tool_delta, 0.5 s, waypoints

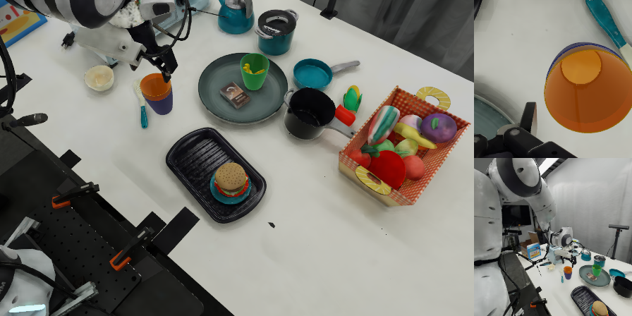R -211 557 516, 0 100 0, -91 0 42, 88. Camera 691, -1 89 46, 100 1 0

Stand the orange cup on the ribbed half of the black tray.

R499499539500500500500
